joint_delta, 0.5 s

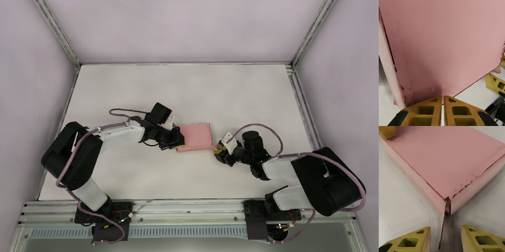R joints 22 81 10 32 -27 -19, 239 -125 27, 46 68 -57, 82 -58 -3, 26. L joints -35 98 52 -17 30 -46, 253 21 52, 3 -64 -77, 4 -77 64, 0. Camera -112 -3 852, 49 -1 -87, -1 -100 0

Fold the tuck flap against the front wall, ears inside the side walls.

R498500502504503514488
